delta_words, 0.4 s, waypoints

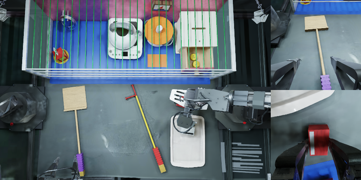R 222 838 36, -2 100 -4, -96 0 29, 34. L -248 741 -196, -3 58 81, 100 2 3, 53. Camera 853, 2 100 9, 100 -2 0

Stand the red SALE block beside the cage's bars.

R left 13 up 41 near 4 cw 7 close 16 L right 0 tipaway 0 open 1
